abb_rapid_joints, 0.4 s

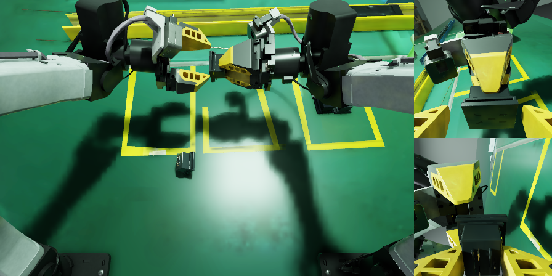R joints 18 108 60 27 -67 61, 369 -24 177, 5 99 -13, 16 -14 -98, 28. L joints -19 109 63 27 70 32, 372 19 190, 1 -99 -12, -97 2 -23, 59. Camera 52 13 563, 39 0 -92, 0 -100 0
T_ROB_R: MoveAbsJ [18.2,108.4,59.9,27.3,-67.1,60.6], vmax, fine, tool0;
T_ROB_R: g_MoveTo 27.5;
T_ROB_L: MoveAbsJ [-18.7,109.4,63.3,26.6,69.9,31.8], vmax, fine, tool0;
T_ROB_L: g_MoveTo 59.0;

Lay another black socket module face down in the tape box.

T_ROB_R: MoveAbsJ [15.6,103.6,62.7,8.5,-67.6,46.6], vmax, fine, tool0;
T_ROB_R: g_MoveTo 0.0;
T_ROB_L: MoveAbsJ [-14.2,104.4,61.2,14.7,71.5,32.3], vmax, fine, tool0;
T_ROB_L: g_MoveTo 46.1;
